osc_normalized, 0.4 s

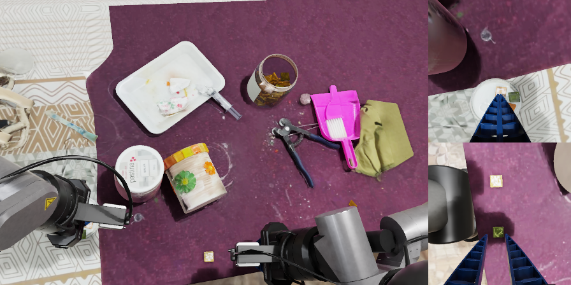R 161 -45 41, 0 26 -97, 100 0 0, 27. L 245 309 42, -4 -25 -97, -99 12 1, 0. Camera 156 190 859, 30 -18 -94, -5 -98 17

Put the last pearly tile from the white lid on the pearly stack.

[0.022, -0.003, 0.036, 0.000, 0.000, 0.000, 0.46, -0.018, 0.014, 0.024, -0.009, -0.009, -0.014, 0.47]
